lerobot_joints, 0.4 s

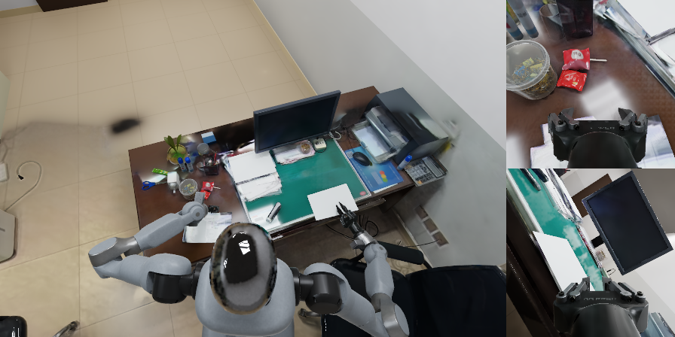R joints -86 41 30 71 -25 46 9, 468 -446 72, 89 43 -13, 31 -39 87, 23. L joints 50 -29 21 -113 -95 33 -48, 447 239 21, 49 -6 -87, -12 -99 1, 86. Camera -110 -22 1357, 52 2 -86, 5 -100 0
{"right_j1.pos": -85.9, "right_j2.pos": 41.1, "right_j3.pos": 29.5, "right_j4.pos": 70.6, "right_j5.pos": -25.3, "right_j6.pos": 46.2, "right_j7.pos": 9.1, "right_grip.pos": 22, "left_j1.pos": 49.6, "left_j2.pos": -28.8, "left_j3.pos": 20.7, "left_j4.pos": -112.9, "left_j5.pos": -95.1, "left_j6.pos": 32.7, "left_j7.pos": -48.4, "left_grip.pos": 85}

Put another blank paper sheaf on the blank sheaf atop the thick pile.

{"right_j1.pos": -72.4, "right_j2.pos": 32.4, "right_j3.pos": -2.5, "right_j4.pos": 49.8, "right_j5.pos": -59.2, "right_j6.pos": 45.6, "right_j7.pos": 64.0, "right_grip.pos": 21, "left_j1.pos": 46.3, "left_j2.pos": -28.0, "left_j3.pos": 26.9, "left_j4.pos": -111.4, "left_j5.pos": -94.7, "left_j6.pos": 29.2, "left_j7.pos": -47.0, "left_grip.pos": 84}
